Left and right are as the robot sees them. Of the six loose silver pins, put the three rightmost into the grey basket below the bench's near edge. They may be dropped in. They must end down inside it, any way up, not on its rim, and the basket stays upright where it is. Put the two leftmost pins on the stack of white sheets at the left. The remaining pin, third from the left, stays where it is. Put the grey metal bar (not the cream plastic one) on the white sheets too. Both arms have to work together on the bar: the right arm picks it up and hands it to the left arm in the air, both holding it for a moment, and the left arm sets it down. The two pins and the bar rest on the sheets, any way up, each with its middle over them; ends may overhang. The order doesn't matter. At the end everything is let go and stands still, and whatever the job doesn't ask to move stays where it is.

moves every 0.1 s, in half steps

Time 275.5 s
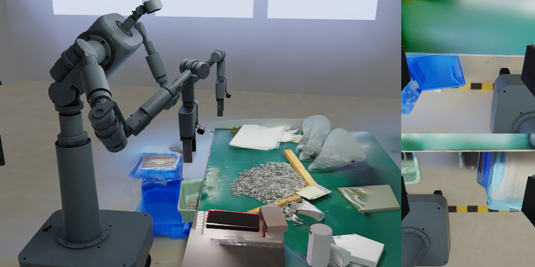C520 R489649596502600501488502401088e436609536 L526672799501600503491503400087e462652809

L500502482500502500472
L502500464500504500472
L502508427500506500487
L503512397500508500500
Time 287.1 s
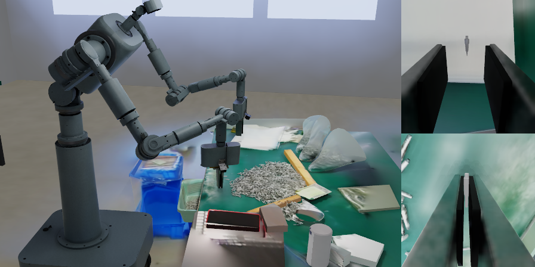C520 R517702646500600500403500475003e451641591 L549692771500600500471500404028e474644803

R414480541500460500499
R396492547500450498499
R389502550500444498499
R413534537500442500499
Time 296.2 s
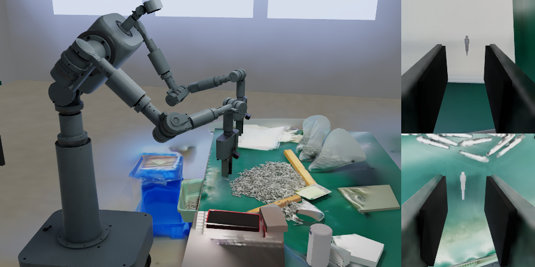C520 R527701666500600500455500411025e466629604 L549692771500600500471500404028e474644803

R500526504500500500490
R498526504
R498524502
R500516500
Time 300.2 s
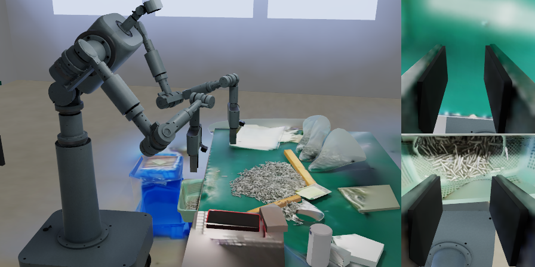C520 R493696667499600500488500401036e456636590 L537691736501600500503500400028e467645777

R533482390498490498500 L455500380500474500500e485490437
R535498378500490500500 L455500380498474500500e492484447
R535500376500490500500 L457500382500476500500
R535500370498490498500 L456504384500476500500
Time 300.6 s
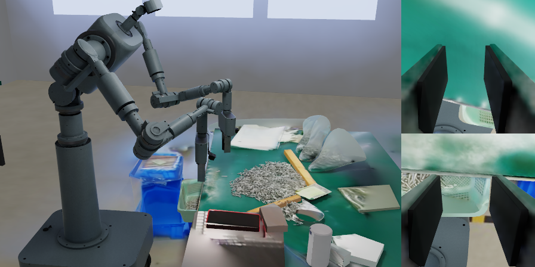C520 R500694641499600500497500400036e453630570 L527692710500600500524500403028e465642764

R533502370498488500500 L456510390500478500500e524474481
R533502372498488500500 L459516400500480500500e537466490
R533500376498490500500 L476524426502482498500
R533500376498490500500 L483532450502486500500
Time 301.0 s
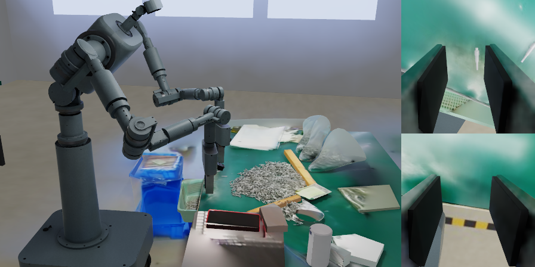C520 R508694615500600500508500400036e447622554 L519696690500600500539499408028e469637760

R532502382500490500500 L490530477500492500500
R530502388500492500500 L498524498
R523510409498494498500 L498512500
R517520432498494498500
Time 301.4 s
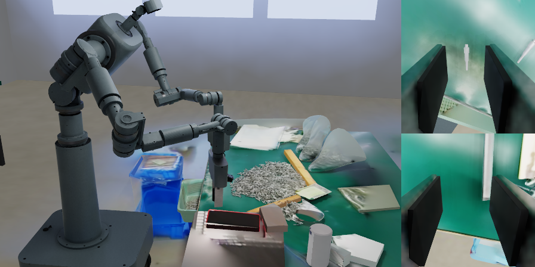C520 R514695593501600500514500401036e442617546 L519700688501600499540499409028e470636759

R506524461
R501522488
R498512498
hold
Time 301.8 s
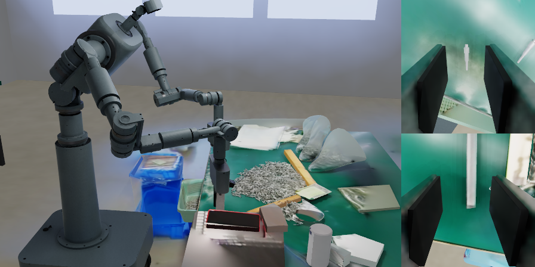C520 R515698591501600500515500401036e441617545 L519700688501600499540499409028e470636759

hold
hold
R500512496500500500492 L498514498500500500494
R499522492500500500492 L496526496500500500494
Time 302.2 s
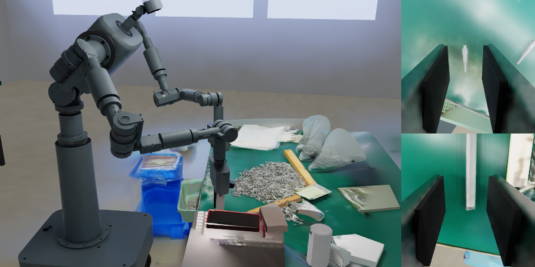C520 R515700590501600500515500401031e440617545 L519701687501600499541499409024e469636759

R497526494 L496528498
R498528496 L498524498
R498522498 L498516500
R498518500 L498510500
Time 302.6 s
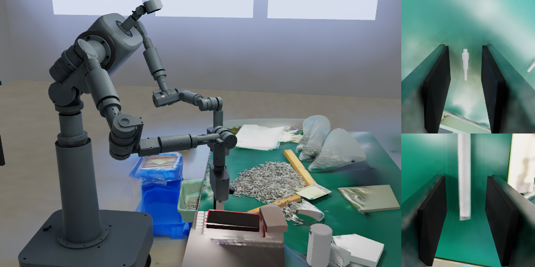C520 R515705589501600500515500401030e439619545 L518706687500600499541499409023e469637759

R500512500 L500504500
R500506500
hold
hold
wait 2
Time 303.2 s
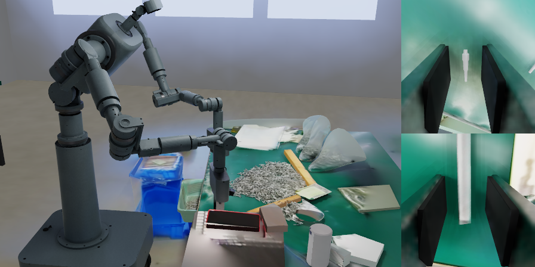C520 R515706589501600500515500401030e439619546 L518706687500600499541499409023e468637759

R500502500500498500471 L500502500500500502477
R500502500500498500471 L500502500500500500477
R498502504500498500488 L500500500500500500494
R498500500500500500493
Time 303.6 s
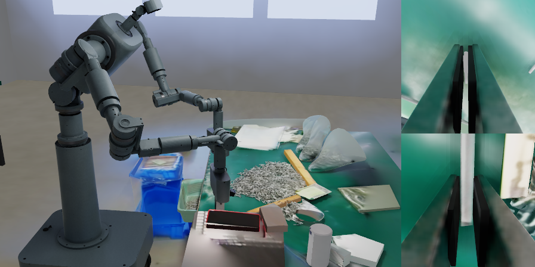C520 R516706588501600499515498401009e440619546 L518706687500600499541499409002e469637760

R498480500500500500493 L500482500
R498460500500500502493 L500466502
R505430526 L511452529
R509408549 L522444554500498500499
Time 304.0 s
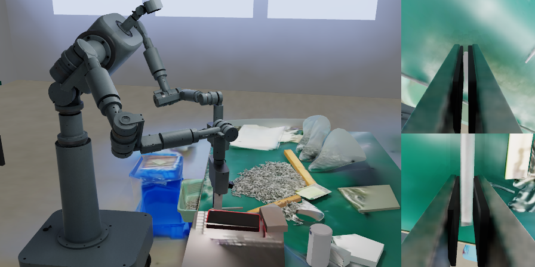C520 R514696592498600499515499401009e442617547 L519699691500600499541499409002e470637762

R517436589500484498493 L535466585500492498499
R521470624500468498493 L542490610500490500499
R520486637502458498493 L544498616500486500499
R520494637502454498493 L545502620500484500499
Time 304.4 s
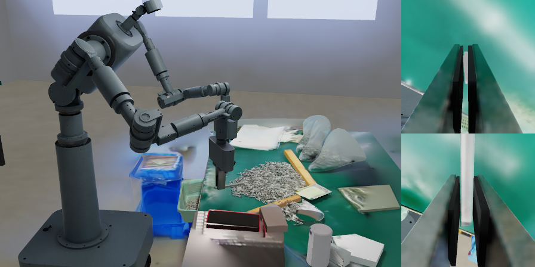C520 R518689618500600500539500408009e454618559 L528695714501600499549499413002e472642776

R519500641500448500493 L543502618500484500499
R519498643500442500493 L543502620502482500499
R518498637500442500493 L543502618500482500499e494514553
R519498641502440500493 L543500618500482500499e491512545
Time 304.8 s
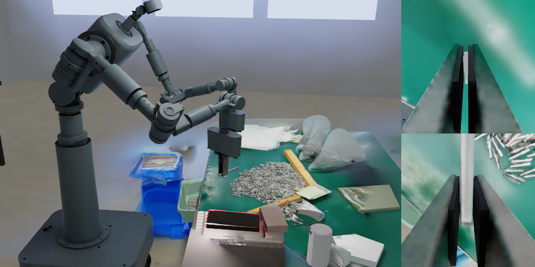C520 R522689647500600500575500433009e467618580 L537695739501600499560499420002e472645791

R517498641502438500493 L540502616500482502499
R516498637500438500493 L542502616500482500499
R518498633500440500493 L542500612500482500499
R516496631500442500493 L540498608500484500499e501498532
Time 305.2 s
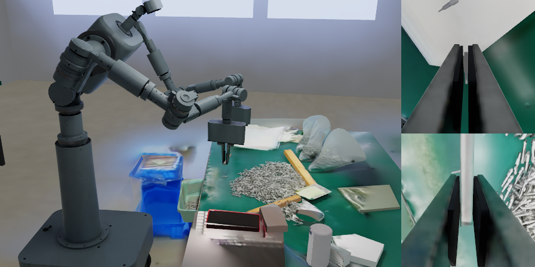C520 R526689676500600501597500475009e475614604 L546696764500600500570500428003e472645802

R512498609500448500493 L534504593500486500499e498498520
R509498590500452500493 L528512577500488500499
R506498560500460500493 L520522554500492500499
R503498532500466500493 L511532531
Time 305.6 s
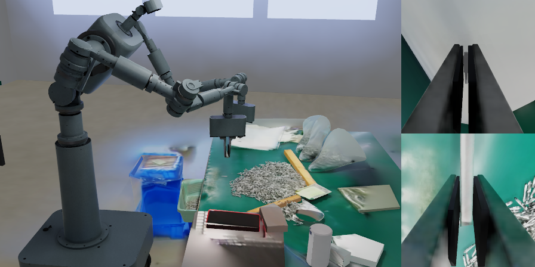C520 R528689692500600501600500510009e478609620 L552699779500600500575500434003e472645806

R502498516500482500493 L504528518
L499518506
L498508500e497504488
Le497502486
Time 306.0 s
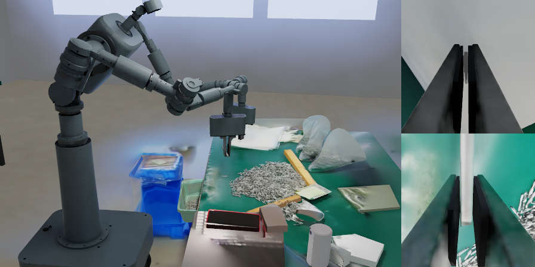C520 R528689693500600501599500515009e478609622 L553702781501600500575499434003e472646807

hold
hold
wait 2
L500502500500500500534
L500500500500500500534
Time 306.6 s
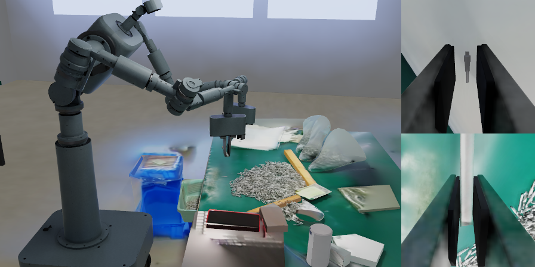C520 R528689693500600501599500515009e478609622 L552702782500600500575500434025e471646807

L500500500500500500519
hold
hold
hold
L500484498
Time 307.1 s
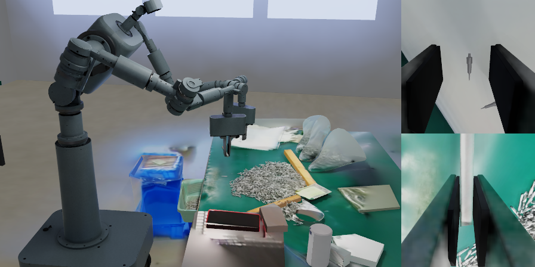C520 R528689693500600501599500515009e478609622 L552702782500600500575500434035e472645806

L500466500
L499432490498490500500
L496402482496482498500
L482414448492476499500
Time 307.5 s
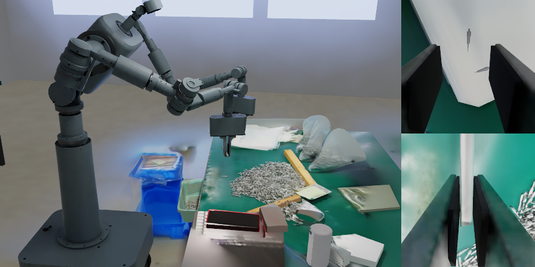C520 R528689693500600501599500515009e478609622 L550687778500600498582499442035e473644802

L471434415488470499500e494502422
L461460396486468503500e483506413
L453480382485466508500
L452486384485464506500
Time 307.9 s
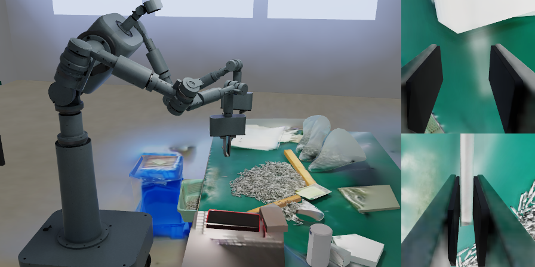C520 R528689693500600501599500515009e478609622 L542679756499599488594497466035e470645785

L451486380484462504500
L449486383484464504500e462512444
L450486385486464503500e463512458
L452494392488468503500
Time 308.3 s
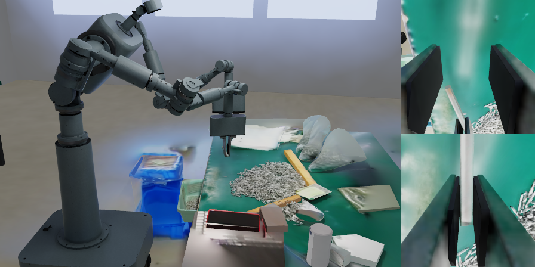C520 R528689693500600501599500515009e478609622 L531676732501597478600498495035e461647772

L455498396488470503500
L467512417488474503500e465512477
L478528440490478503500e477518508
L489528471496488502500
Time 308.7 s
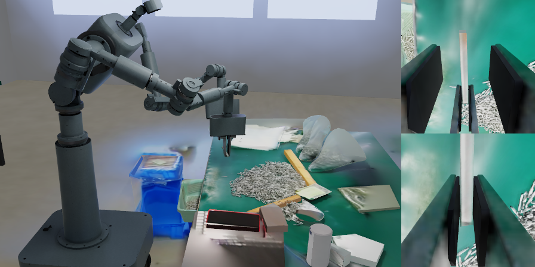C520 R528689693500600501599500515009e478609622 L525679715504595470599501515035e454649766

L495524490
L500512498e508506523
Le510504523
hold
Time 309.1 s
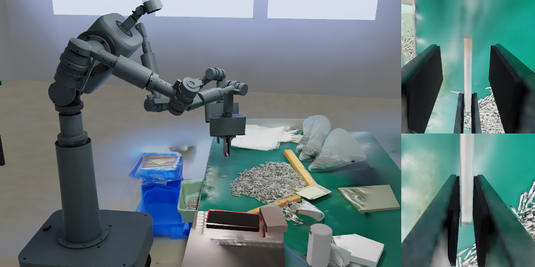C520 R528689693500600501599500515009e478609622 L525682715503595470599501515035e454651769

hold
hold
hold
hold
L502514496500500500494
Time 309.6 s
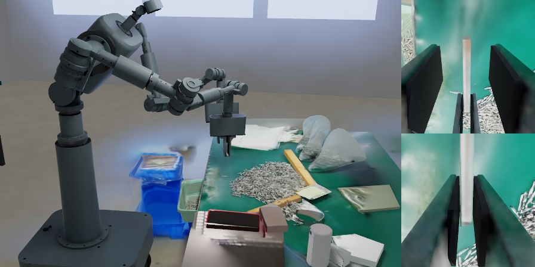C520 R528689693500600501599500515009e478609622 L525682715504595470599501515034e454651770

L503530492500502500494
L501534492e514508541
L501532492e521508550
L500526498
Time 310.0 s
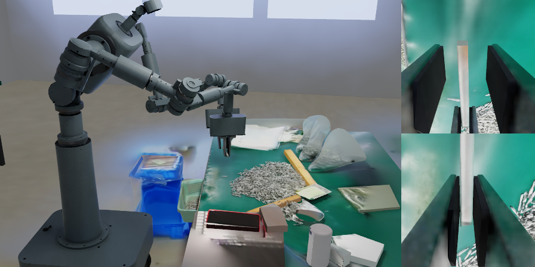C520 R528689693500600501599500515009e478609622 L526689713504595470599501514031e456652776

L500514500
L500506498e512500521
Le512500521
hold
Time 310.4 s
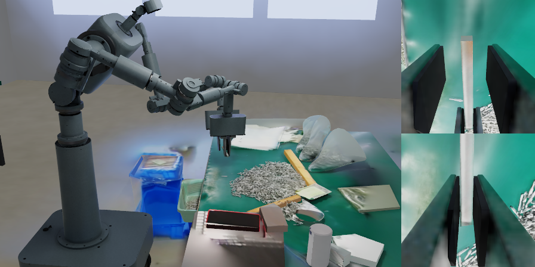C520 R528689693500600501599500515009e478609622 L525690711503595470599501513031e457652778

hold
hold
L500500500500502500469
L500500500500502500469
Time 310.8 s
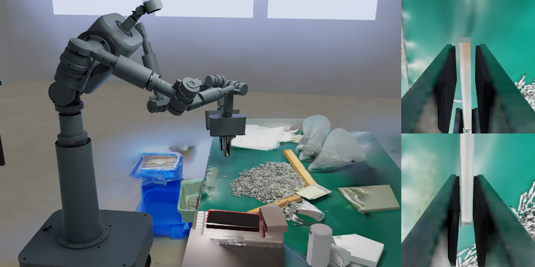C520 R529689693500600501599500515009e478609622 L525690711503595470599501513010e457652778

L500500502500500500487
L500500500500500500494
L500500500500500500494
L500500500500500500494
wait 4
R500500500500500500532
R500500500500500500532
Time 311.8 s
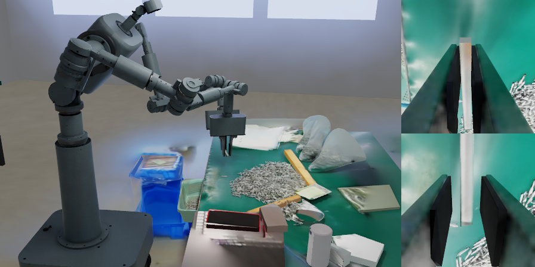C520 R529689693500600501599500514031e478609622 L525690711503595470599501513007e457652778

R500500500500500500518
hold
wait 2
R499480492
R500460484
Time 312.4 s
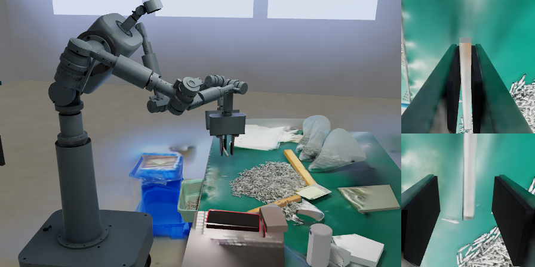C520 R528686692500600500599500515040e479608619 L525690712503595470599501513007e457652779

R492452447 L508500517
R482450407 L515500533e518500536
R482466405 L533502565502498498495e524498558
R487484411 L550504597504498496495
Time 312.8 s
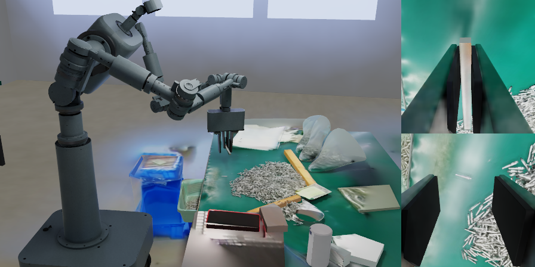C520 R525677675500600500599500515040e479607603 L530690722504596471599500514007e460652787

R490492443 L556502609504498496495
R494496466 L560502614
R498500484 L560502612504498498495
R499500494 L560502614504498498495
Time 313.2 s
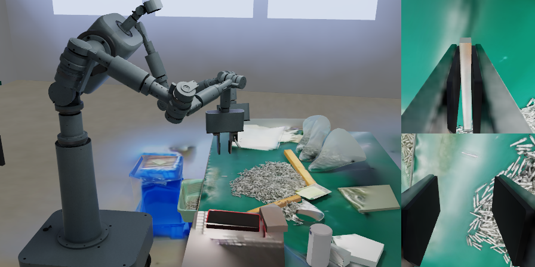C520 R524676669500600500599500515040e478607596 L543691746506596473599498514007e465650800

L558502615504498496495e514488539
L559502617504496496495e514488533
L556502609
L553504603504498498495
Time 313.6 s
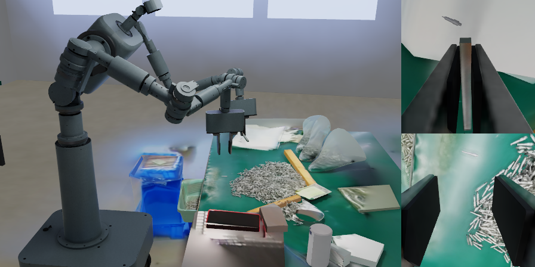C520 R524676669500600500599500515040e478607595 L555692769509596475599495516007e469647809

L546514590
L536526573
L521536544
L510544521e492506499
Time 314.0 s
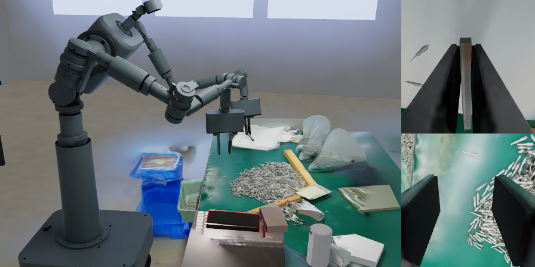C520 R524676669500600500599500515040e478607595 L562698783510597476598493517007e471644816

L501534508e491508495
L498520500
L500510500
hold
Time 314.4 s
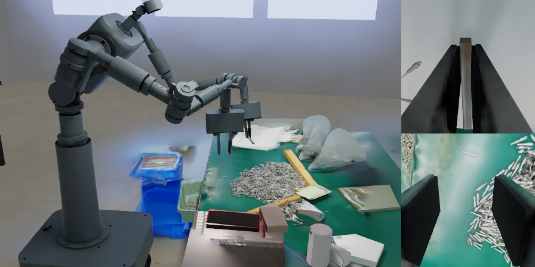C520 R524676669500600500599500515040e478607595 L563702784510597476598494517007e470645816

hold
hold
hold
L500500500500498498530
L500500500502498498530
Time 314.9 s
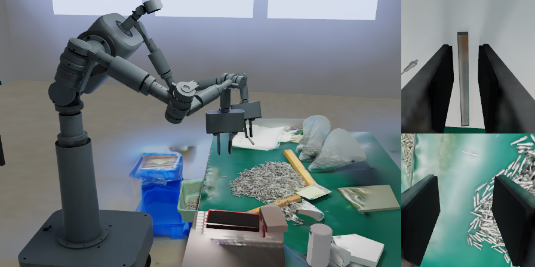C520 R524676669500600500599500515040e478607595 L563701784512596477598492517027e470645816

L498500500500500500517
hold
hold
hold
L500478502
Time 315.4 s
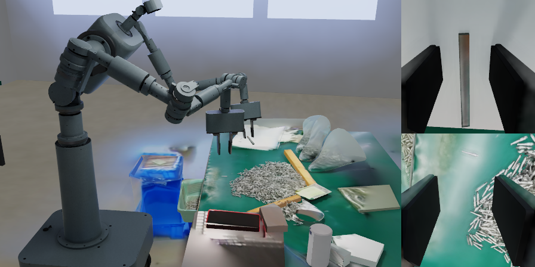C520 R524676669500600500599500515040e478607595 L562701784511597477598493517036e470645816

L498454502
L493432509
L488420515
L491442513
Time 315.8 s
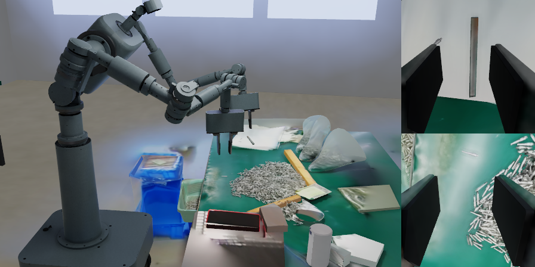C520 R524676669500600500599500515040e478607595 L560688785511596476598493517036e471644816

L495464511
L496482504
L500496500
hold
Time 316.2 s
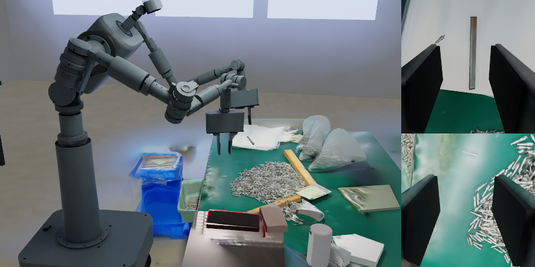C520 R524676669500600500599500515040e478607595 L559685786511596476598493517036e472644817

hold
hold
hold
hold
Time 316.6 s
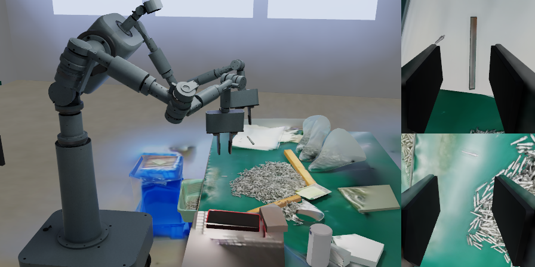C520 R524676669500600500599500515040e478607595 L559685786511596476598493517036e472644817

hold
hold
hold
hold
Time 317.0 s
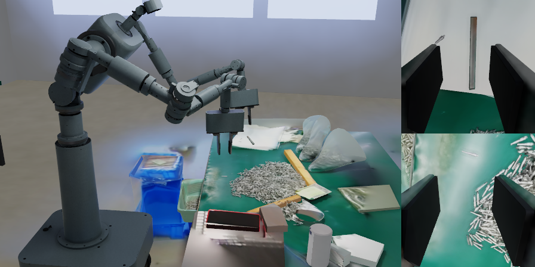C520 R524676669500600500599500515040e478607595 L559685786511596476598493517036e472644817

hold
hold
hold
hold
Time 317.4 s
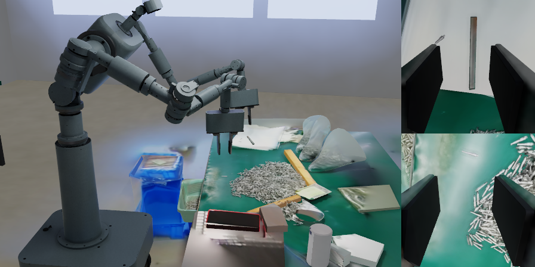C520 R524676669500600500599500515040e478607595 L559685786511596476598493517036e472644817

done
